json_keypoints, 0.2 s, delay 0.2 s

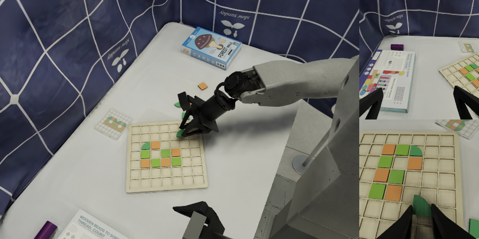R 457 32 43, 55 46 -70, 58 -81 -8, 24. L 353 336 177, 93 0 -36, 1 -100 1, 89. Camera 274 453 757, 24 -52 -82, -90 -43 0
{"right": {"points": [391.2, -22.9, 127.1, 444.3, 50.0, 45.0, 469.5, 14.5, 41.3]}, "left": {"points": [240.9, 335.5, 220.7, 353.1, 281.2, 177.9, 352.2, 390.4, 176.3]}}

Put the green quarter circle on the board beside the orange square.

{"right": {"points": [389.1, -15.7, 124.6, 443.9, 55.1, 42.5, 465.4, 24.5, 39.1]}, "left": {"points": [239.4, 338.6, 219.9, 352.1, 284.8, 177.5, 350.7, 394.0, 176.0]}}
